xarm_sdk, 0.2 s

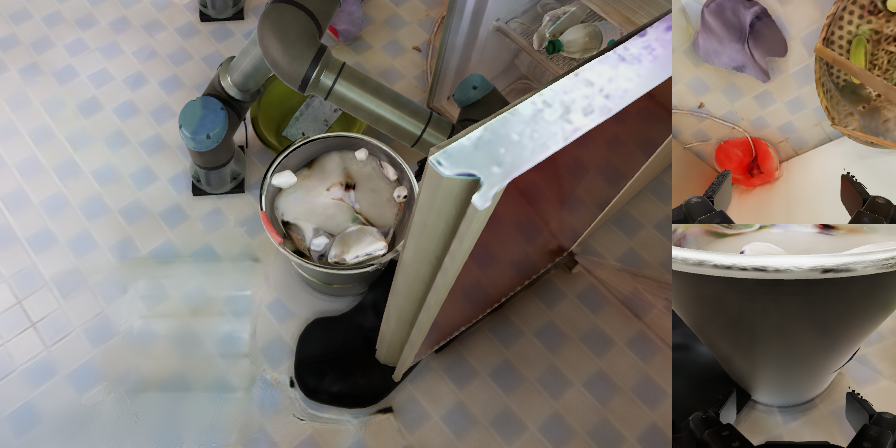R 477 -531 176, -69 -14 -71, -19 98 -1, 88. L 377 366 443, 50 -1 -87, -1 100 -2, 87. Camera 248 -1149 1339, 3 44 -90, 100 -7 0
right.set_servo_cartesian([476.7, -530.6, 175.7, -179.3, -45.1, -169.3])
right.set_gripper_position(850)
left.set_servo_cartesian([376.5, 366.4, 442.8, -178.6, 29.9, -178.7])
left.set_gripper_position(845)

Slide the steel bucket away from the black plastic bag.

right.set_servo_cartesian([470.5, -533.6, 176.7, -180.1, -47.2, -167.7])
left.set_gripper_position(846)
